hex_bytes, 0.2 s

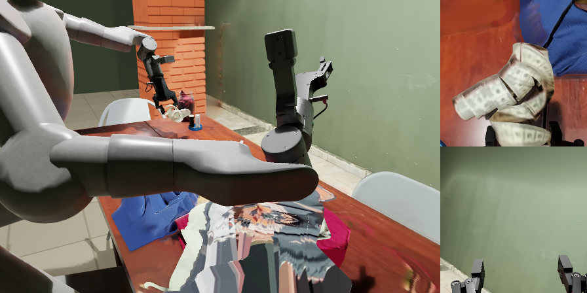R 164 96 684, 24 -39 89, 88 -29 -37, 70. L -191 327 1255, 38 78 -50, -80 0 -61, 49. Camera 438, 0 36 93, 100 -1 0

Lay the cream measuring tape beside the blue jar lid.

8008008008008008000005BB7F270F7C27F184CA46
